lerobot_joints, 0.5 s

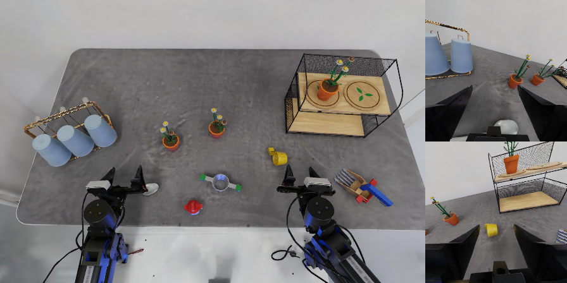R joints 28 17 3 -3 26 20, 245 -262 118, 95 2 -30, -4 -98 -20, 69. L joints -3 2 1 -12 2 -16, 238 285 116, 96 -7 -26, 0 -96 27, 94. Camera -7 2 887, 41 1 -91, 1 -100 -1
{"right_j1.pos": 28.1, "right_j2.pos": 16.7, "right_j3.pos": 3.3, "right_j4.pos": -2.5, "right_j5.pos": 26.3, "right_j6.pos": 19.5, "right_grip.pos": 73, "left_j1.pos": -2.8, "left_j2.pos": 2.2, "left_j3.pos": 1.0, "left_j4.pos": -11.6, "left_j5.pos": 2.4, "left_j6.pos": -15.8, "left_grip.pos": 100}

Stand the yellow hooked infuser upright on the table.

{"right_j1.pos": 43.7, "right_j2.pos": 53.6, "right_j3.pos": 17.6, "right_j4.pos": -3.5, "right_j5.pos": 54.3, "right_j6.pos": 53.1, "right_grip.pos": 72, "left_j1.pos": -2.8, "left_j2.pos": 2.2, "left_j3.pos": 1.0, "left_j4.pos": -11.6, "left_j5.pos": 2.4, "left_j6.pos": -15.8, "left_grip.pos": 100}
